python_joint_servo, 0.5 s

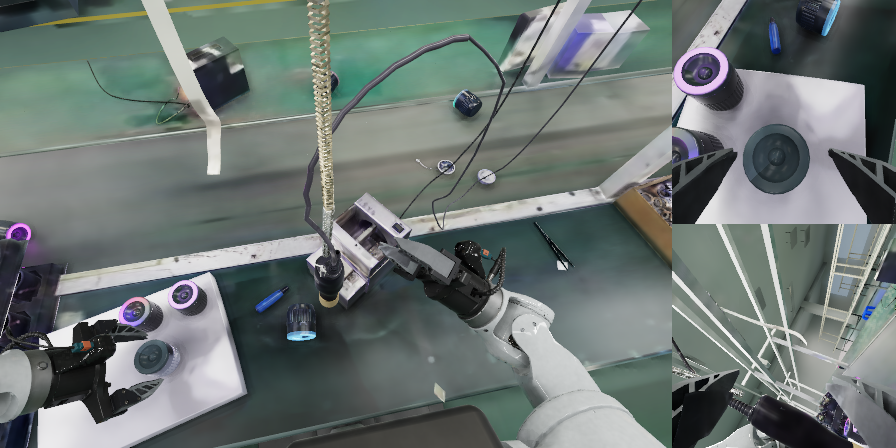R joints -131 -59 102 -136 108 32 27, 296 -94 260, 56 74 37, 40 15 -90, 78. L joints 70 46 -36 -127 -59 -8 -43, 226 331 114, 19 -44 -88, -93 -37 -1, 78. Camera 100 26 726, 48 -8 -88, -17 -99 0
right.servo_j([-2.286, -1.032, 1.780, -2.367, 1.889, 0.562, 0.463])
right.gripper.move(0.078)
left.servo_j([1.222, 0.804, -0.625, -2.216, -1.032, -0.137, -0.750])
left.gripper.move(0.078)

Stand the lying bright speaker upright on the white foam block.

right.gripper.move(0.079)
left.servo_j([1.421, 0.540, -1.215, -2.150, -0.680, -0.326, -1.062])
left.gripper.move(0.079)
